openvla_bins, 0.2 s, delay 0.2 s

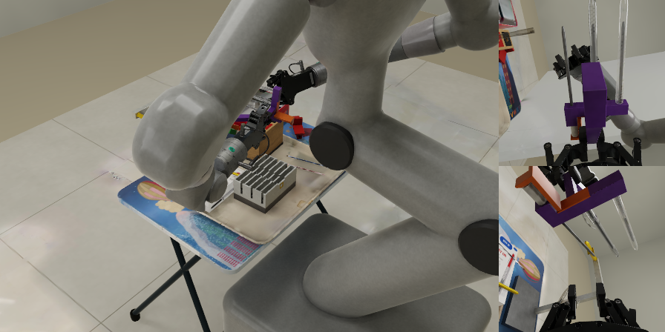R 46 -177 1260, -84 39 -38, -25 -89 -37, 23. L 37 -106 1135, 49 -53 70, 9 -76 -64, 10. Camera 860, 0 -80 -61

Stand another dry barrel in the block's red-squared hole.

119 131 112 144 111 144 86 128 128 128 128 128 128 0
